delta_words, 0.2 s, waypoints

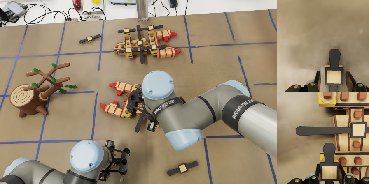R 23 691 192, 1 100 0, 33 0 94, 31. L -162 761 40, 0 100 0, -14 0 -99, 45. Camera 786, -6 91 41, 100 7 0

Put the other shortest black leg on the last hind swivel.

R down 5 near 1 tipaway 0 close 31 L left 1 down 8 near 1 tipaway 0 open 1
